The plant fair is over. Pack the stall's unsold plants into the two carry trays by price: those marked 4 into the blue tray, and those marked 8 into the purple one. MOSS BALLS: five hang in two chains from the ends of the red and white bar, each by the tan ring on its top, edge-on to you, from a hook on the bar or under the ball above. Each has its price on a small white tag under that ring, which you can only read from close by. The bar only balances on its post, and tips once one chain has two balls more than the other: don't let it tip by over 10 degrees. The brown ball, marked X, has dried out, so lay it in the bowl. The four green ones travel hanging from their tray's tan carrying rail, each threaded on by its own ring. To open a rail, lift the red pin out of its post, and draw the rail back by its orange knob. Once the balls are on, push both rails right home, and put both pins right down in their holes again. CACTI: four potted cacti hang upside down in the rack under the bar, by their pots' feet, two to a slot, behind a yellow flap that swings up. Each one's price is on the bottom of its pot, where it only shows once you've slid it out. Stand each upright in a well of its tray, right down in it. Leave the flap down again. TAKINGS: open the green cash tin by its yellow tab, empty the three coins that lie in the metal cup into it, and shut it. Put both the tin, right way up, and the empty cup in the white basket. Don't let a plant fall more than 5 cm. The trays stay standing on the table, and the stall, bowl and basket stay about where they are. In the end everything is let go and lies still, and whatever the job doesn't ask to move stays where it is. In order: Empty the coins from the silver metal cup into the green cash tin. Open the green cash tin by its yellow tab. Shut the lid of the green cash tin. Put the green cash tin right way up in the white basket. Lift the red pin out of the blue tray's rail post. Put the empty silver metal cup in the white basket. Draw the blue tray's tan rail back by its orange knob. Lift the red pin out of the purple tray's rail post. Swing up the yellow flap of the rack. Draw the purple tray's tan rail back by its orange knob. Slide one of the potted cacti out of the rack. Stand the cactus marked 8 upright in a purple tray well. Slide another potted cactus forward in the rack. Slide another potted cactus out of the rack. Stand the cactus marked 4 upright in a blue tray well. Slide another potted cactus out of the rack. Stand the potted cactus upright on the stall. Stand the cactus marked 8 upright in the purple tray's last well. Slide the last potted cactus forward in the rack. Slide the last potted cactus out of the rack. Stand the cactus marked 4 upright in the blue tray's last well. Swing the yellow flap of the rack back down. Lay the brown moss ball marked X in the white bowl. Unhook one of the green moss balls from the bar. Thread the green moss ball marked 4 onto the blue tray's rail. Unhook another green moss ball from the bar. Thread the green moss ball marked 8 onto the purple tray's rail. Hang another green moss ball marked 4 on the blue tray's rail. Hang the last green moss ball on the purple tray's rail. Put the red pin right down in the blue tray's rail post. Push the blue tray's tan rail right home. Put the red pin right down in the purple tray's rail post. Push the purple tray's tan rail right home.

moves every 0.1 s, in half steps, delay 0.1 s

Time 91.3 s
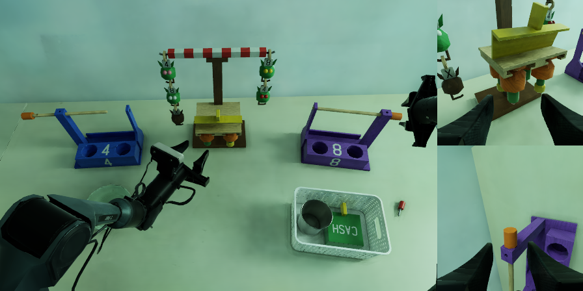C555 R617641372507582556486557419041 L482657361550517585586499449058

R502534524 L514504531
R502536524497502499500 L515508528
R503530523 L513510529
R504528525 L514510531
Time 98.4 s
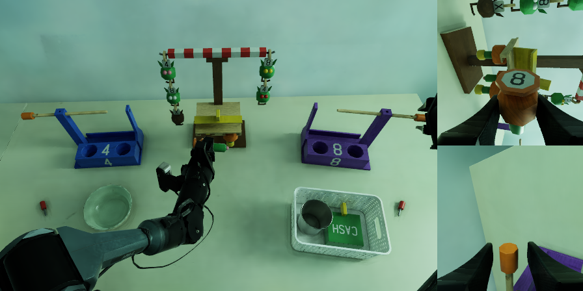C555 R635650376508583556486556418041 L492644353520519596504402518042

L500492500
L500494500
L500494500
L500494500
L500496500
L500496500
L500496500
L500496500
L500496500
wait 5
R485466472
R467434443503502501500
R446434438507502501500
R434450449512502501500
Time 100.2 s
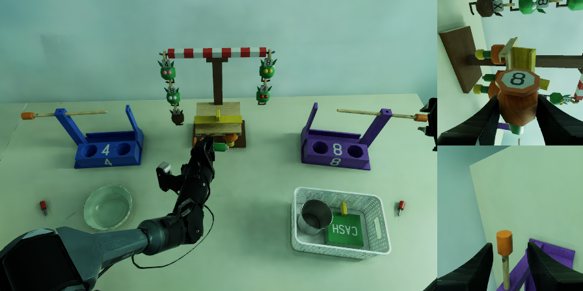C555 R632644371508582556486557419041 L492643353520519596503402518042

R425474461514502501500
R443490478510502502500
R443490478512500501500
R438484474513500500500
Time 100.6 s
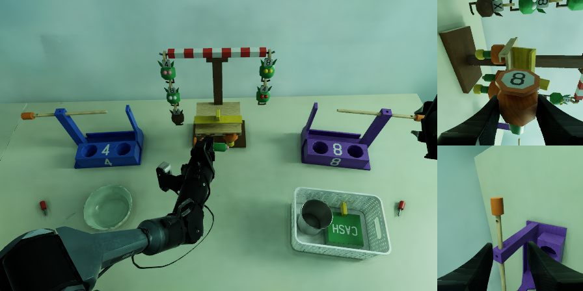C555 R621639364508579561485562423041 L492643353520519596503402518042

R427482469518500500500
R444484480513500500500
R442488481515500499500
R434490478516498500500
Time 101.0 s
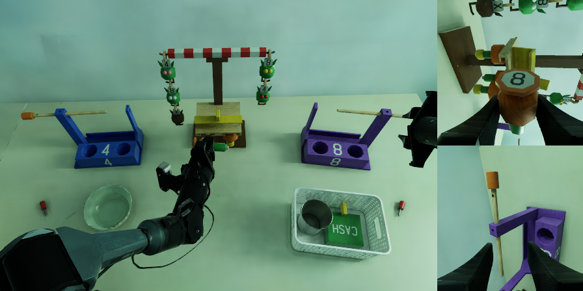C555 R610636359509573567485568428041 L492643353520518596503402518042

R425490474518496500500
R441490484514496501500
R441494486516496500500
R432498487516494500500
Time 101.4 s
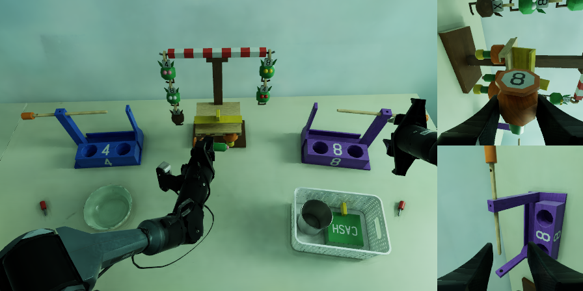C555 R599635355507567574487574434041 L492643353520518596503402518042

R419500484518492500500
R438500490513494500500
R439500492514492501500
R433502493514490501500
